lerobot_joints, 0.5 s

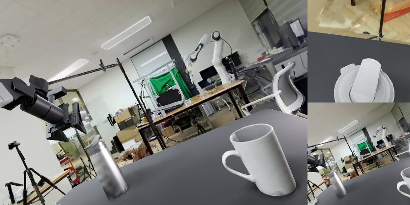R joints 16 121 138 -50 -3 0, 528 158 296, 79 28 -55, 32 -95 -4, 74. Camera 105 -343 274, 94 35 0, 32 -84 -45
{"j1.pos": 15.7, "j2.pos": 120.8, "j3.pos": 137.7, "j4.pos": -50.3, "j5.pos": -3.3, "j6.pos": 0.0, "grip.pos": 100}

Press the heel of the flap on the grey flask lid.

{"j1.pos": 15.8, "j2.pos": 117.9, "j3.pos": 137.2, "j4.pos": -55.4, "j5.pos": -3.2, "j6.pos": -0.1, "grip.pos": 100}
